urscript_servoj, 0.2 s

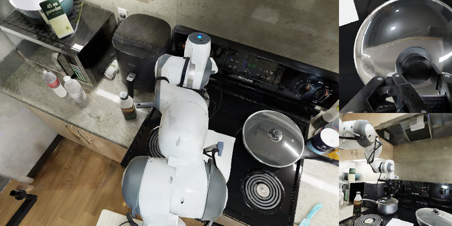R joints 4 28 0 -89 0 117 21, 688 56 188, 0 0 -100, 26 97 0, 42. Camera 148 8 1036, 45 12 -89, 26 -97 0
servoj([0.0763, 0.4892, 0.0023, -1.5535, 0.0047, 2.0504, 0.3581])
rq_move(132)

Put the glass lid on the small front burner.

servoj([0.0747, 0.4878, 0.0018, -1.5500, 0.0050, 2.0455, 0.3560])
rq_move(249)
